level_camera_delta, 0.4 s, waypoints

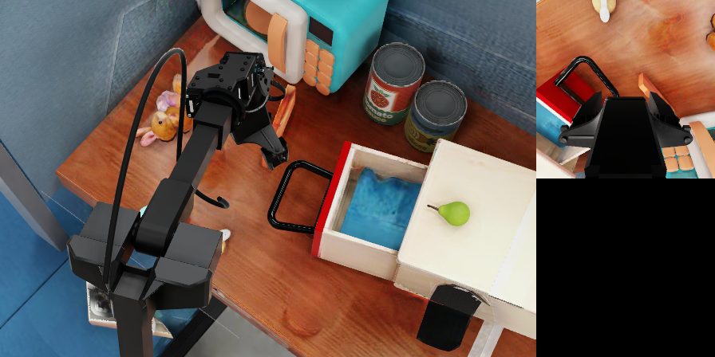R -4 793 406, 14 99 -2, -50 9 86, 53. Camera 915, 0 91 41, 100 0 0

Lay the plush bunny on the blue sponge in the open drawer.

R355568565501474516501
